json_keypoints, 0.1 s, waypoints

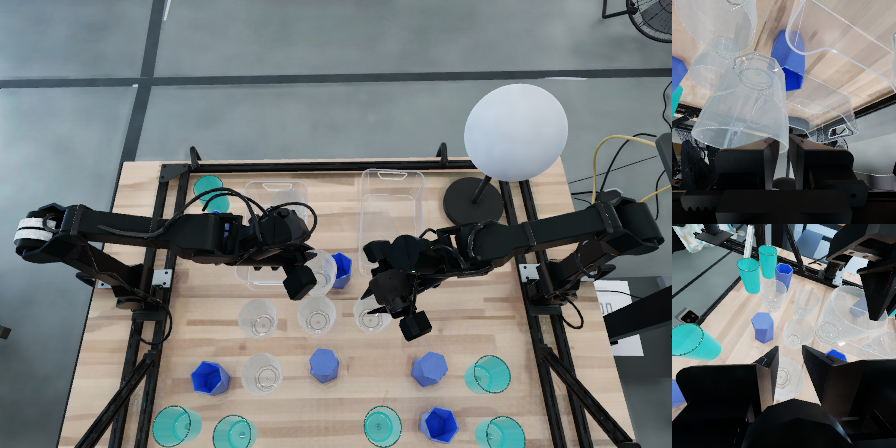R -68 -42 210, -20 66 -72, 92 38 9, 26. L 39 72 207, 24 -66 -71, 90 43 -9, 8. Camera -285 20 1018, 43 0 -90, -1 -100 -1
{"right": {"points": [-43.4, -121.5, 296.9, -88.6, -50.8, 208.0, -46.5, -33.4, 212.3]}, "left": {"points": [10.6, 152.0, 291.9, 52.1, 78.5, 205.5, 26.7, 66.5, 208.1]}}

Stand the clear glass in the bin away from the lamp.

{"right": {"points": [-54.4, -131.9, 266.6, -99.1, -60.4, 178.1, -56.3, -43.5, 182.2]}, "left": {"points": [34.9, 183.6, 291.4, 69.1, 106.0, 205.9, 50.6, 98.4, 207.7]}}
